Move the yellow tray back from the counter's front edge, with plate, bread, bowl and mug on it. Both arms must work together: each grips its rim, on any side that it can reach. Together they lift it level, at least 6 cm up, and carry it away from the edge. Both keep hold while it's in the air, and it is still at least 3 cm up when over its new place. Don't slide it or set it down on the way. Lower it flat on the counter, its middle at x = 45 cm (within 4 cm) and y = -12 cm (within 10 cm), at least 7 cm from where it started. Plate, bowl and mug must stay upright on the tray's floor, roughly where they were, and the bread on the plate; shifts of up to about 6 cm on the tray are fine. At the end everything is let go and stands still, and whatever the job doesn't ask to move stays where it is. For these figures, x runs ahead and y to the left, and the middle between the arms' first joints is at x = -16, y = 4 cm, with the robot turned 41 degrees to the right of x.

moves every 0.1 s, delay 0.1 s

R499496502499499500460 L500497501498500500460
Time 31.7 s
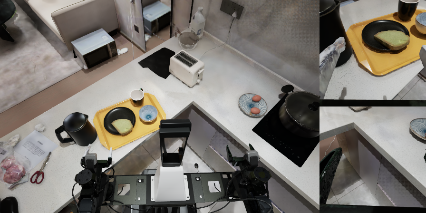C557 R590713334494518598600499506102 L425713330496518598600504504101

R498493505499499501460 L500492502497500501460
R495484513497497502471 L500483506492500501467
R493478520495496503490 L500477510488500501486
R487475533492493504500 L500471519484500501500
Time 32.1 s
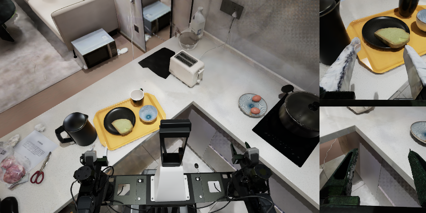C557 R589708336492518598600500508061 L425710331495526596600504504058

R482476543490492504500 L499470525481500501500
R480486544489493502500 L497475528483499501500
R479496542489494501500 L498481527486500501500
R472500538490490502500 L498486525487500500500
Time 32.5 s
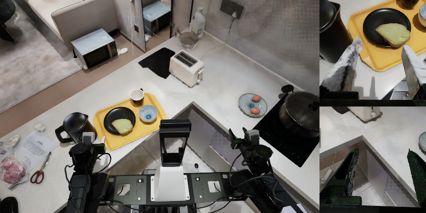C557 R584697350484523596599505515059 L424701340494548587600505504055

R483503527492495501500 L501489518491501500500
R485505526494498500500 L499491521491501500500
R480505529495497500500 L499493525489502499500
R474505533494495501500 L495492531488500499500
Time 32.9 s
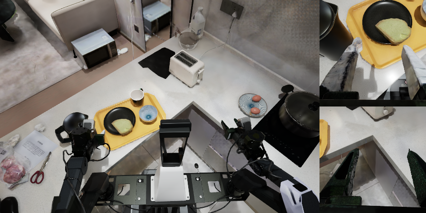C557 R577696360478529593597508521059 L424698347496561579600505502055

R481508525494496500500 L496495522491500499500
R480511523495497500500 L497498523491500499500
R476512525495497500500 L496501527489500499500
R471513529494495500500 L496501534488501498500
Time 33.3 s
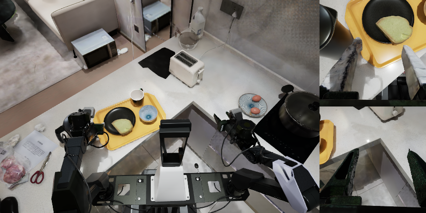C557 R569697369473532591596510525059 L422696356497572570600503502055

R478513522495496500500 L496503525491501498500
R478516520495497500500 L495505525492501498500
R474518520496497500500 L495508527490501498500
R469520523496496500500 L494510534488501498500
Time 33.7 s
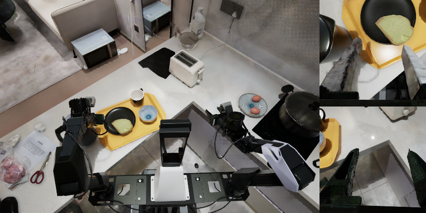C557 R561700378469536588595512529059 L421698365500581559600500501055

R476519516495497499500 L496510525491501498500
R476521515495497499500 L496512524492501498500
R473522516496497500500 L495516525490501497500
R469525517496497500500 L494518531489501497500
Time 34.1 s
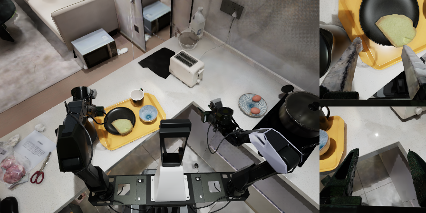C557 R552705384465538586594513532059 L419703375503588547600496500055

R476522512496497499500 L495517523491501498500
R476524510496497499500 L495518521492501497500
R473526510496497500500 L493521521491501497500
R469528511496497500500 L491525525490500497500
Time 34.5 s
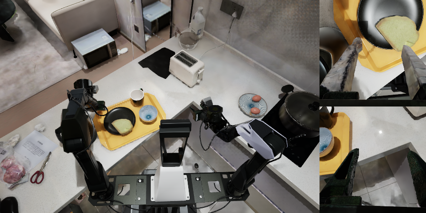C557 R542712388463541583593515535059 L417710383507594535600493500055

R477525508496497499500 L494523518491500497500
R477526506497497499500 L492522516493500497500
R474528505497498499500 L490524515492499497500
R469532505496497499500 L487529517491499497500
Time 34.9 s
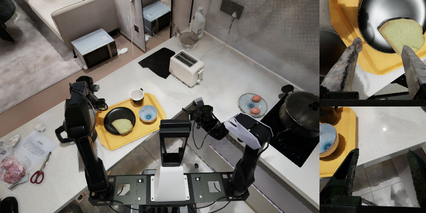C557 R534719391460543581592515537059 L415719389511597522599489502055

R477528502496497499500 L490525513493499497500
R478528501497497499500 L488525510493498497500
R476530500497497499500 L485526508493497497500
R472533500497497499500 L482530510492497497500
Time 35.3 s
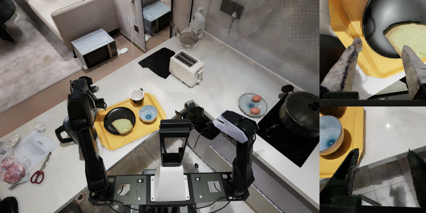C557 R525728392457545578590516540059 L411729393514598512599485506055

R479529498497498499500 L486525506494498497500
R480529497497498499500 L485524504495497497500
R481529496497498499500 L484521502495497497500
R480527496498498499500 L483520503495497497500
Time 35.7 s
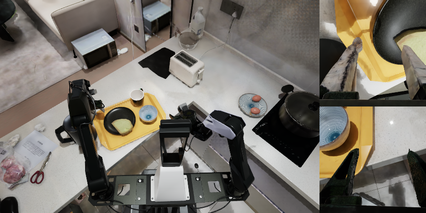C557 R517737392455547576589517542059 L405739394518598503598482512055

R485524496498498499500 L487518502496497498500
R488519496 L489515501497498498500
R491516497498499499500 L491511500498498499500
R491514497 L491509501499498499500
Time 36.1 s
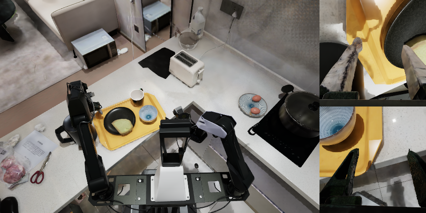C557 R512744391454549574588517544059 L401746394521598497597480517055

R493511498 L493507501
R494510497 L493506501500499499500
R495508498 L494506501
R494507498499499501500 L494507501499499499500
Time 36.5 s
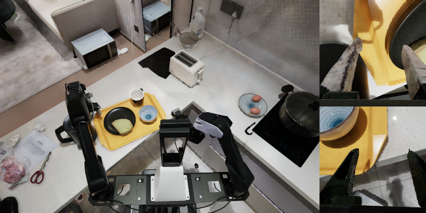C557 R510748390454550574588516544059 L399747394521598496596480519055

R494508498 L495506501
R495507499 L495505501499499499500
R496505499 L497503501
R498502499 L498501502
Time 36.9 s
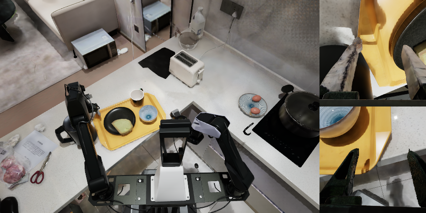C557 R508750389454550573588517544059 L397749393522597494596480520055

L499500502
L499500502
hold
hold
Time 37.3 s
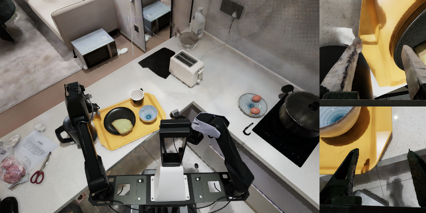C557 R508750389454550573588517544059 L397749394522597494596480521055

hold
hold
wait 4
R498502502 L499502499
R497504504 L498504498
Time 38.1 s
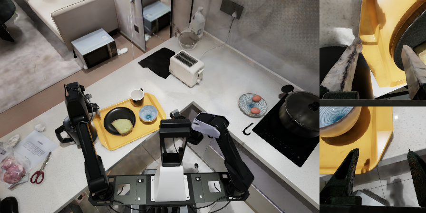C557 R508750389454550573588517544059 L397749394522597495596479521055

R496505506 L497504498500501500500
R497506506 L497504498
R498507506 L498505499499501500500
R498508505 L498505498
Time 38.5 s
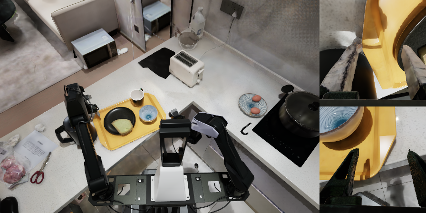C557 R506751391453549573588518544059 L396751393522597495596479519055

R499508505499499498500 L498505498
R499507506 L498505497
R500507507 L499505498
R499507507 L500505498
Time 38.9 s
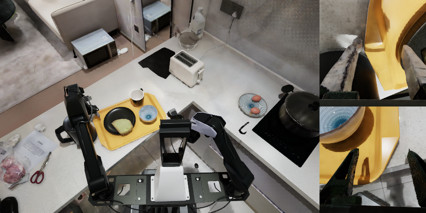C557 R504753393452550572587518545059 L395753393523597493596479519055

R500508507 L500506499
R500508506 L500506498
R500508506 L500505499
R500508506 L500504499
